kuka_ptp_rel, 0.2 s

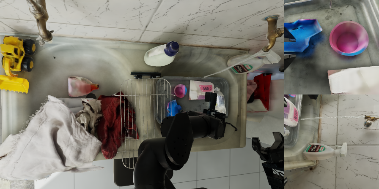R joints 75 -22 -31 -148 -36 1 5, 269 -334 180, 96 15 -25, 15 -99 -2, 107. L joints 108 179 67 -83 156 9 83, 329 -45 -20, 11 31 -95, -16 -93 -32, 22. Camera 444 324 717, -2 -21 -98, 0 -98 21

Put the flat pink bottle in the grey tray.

L: PTP_REL {A1 -1.22, A2 -1.16, A3 1.29, A4 -2.75, A5 0.98, A6 -1.80, A7 2.04}
L: GRIP(30.6)
